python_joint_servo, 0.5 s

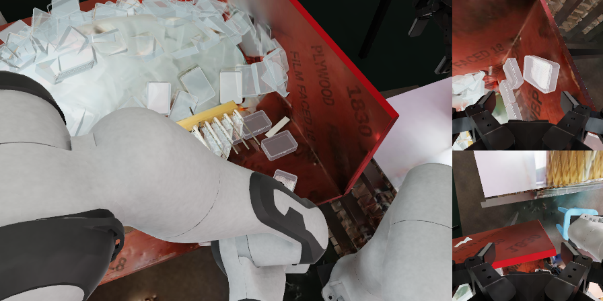R joints 54 -71 -38 -134 -37 71 71, 286 -415 430, -1 1 -100, -100 -1 1, 85. L joints -61 14 -17 -146 115 132 -111, 207 -156 90, 74 -38 -55, -50 24 -83, 85. Camera -111 29 900, 50 -11 -86, -22 -98 0
right.servo_j([0.945, -1.234, -0.659, -2.332, -0.645, 1.245, 1.247])
right.gripper.move(0.085)
left.servo_j([-1.071, 0.236, -0.293, -2.553, 2.012, 2.295, -1.940])
left.gripper.move(0.085)

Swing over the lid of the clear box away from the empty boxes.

left.servo_j([-1.145, 0.183, -0.378, -2.685, 1.728, 2.154, -1.999])
